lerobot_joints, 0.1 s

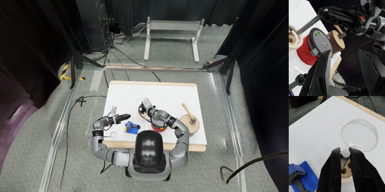R joints -62 -25 48 6 75 43 -26, 374 49 224, 63 55 -55, 65 -76 -2, 12. L joints -23 54 -3 15 -70 57 -60, 289 135 244, 34 -94 -8, -52 -26 81, 36. Camera -124 22 1224, 50 1 -87, 2 -100 0
{"right_j1.pos": -61.9, "right_j2.pos": -25.0, "right_j3.pos": 47.5, "right_j4.pos": 5.6, "right_j5.pos": 75.0, "right_j6.pos": 43.4, "right_j7.pos": -26.2, "right_grip.pos": 14, "left_j1.pos": -22.6, "left_j2.pos": 54.5, "left_j3.pos": -3.1, "left_j4.pos": 14.6, "left_j5.pos": -69.9, "left_j6.pos": 57.3, "left_j7.pos": -60.2, "left_grip.pos": 44}

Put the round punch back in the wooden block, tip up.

{"right_j1.pos": -60.8, "right_j2.pos": -25.4, "right_j3.pos": 48.2, "right_j4.pos": 6.5, "right_j5.pos": 73.6, "right_j6.pos": 42.1, "right_j7.pos": -24.5, "right_grip.pos": 0, "left_j1.pos": -22.6, "left_j2.pos": 54.5, "left_j3.pos": -3.1, "left_j4.pos": 14.6, "left_j5.pos": -69.9, "left_j6.pos": 57.3, "left_j7.pos": -60.2, "left_grip.pos": 44}
